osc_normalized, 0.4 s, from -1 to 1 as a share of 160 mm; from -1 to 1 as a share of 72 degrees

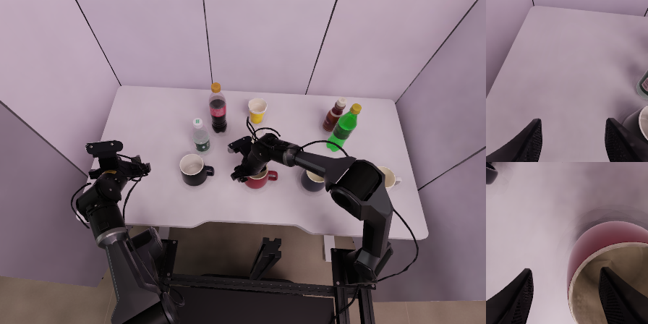R 264 38 83, 6 22 -97, 59 -80 -15, 49. L 210 367 243, 73 15 -66, 19 -98 -1, 49. Camera -125 46 925, 46 0 -89, 5 -100 2

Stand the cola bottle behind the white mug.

[0.013, -0.010, 0.278, 0.005, -0.029, -0.007, 0.00, 0.000, 0.000, 0.000, 0.000, 0.000, 0.000, -0.01]
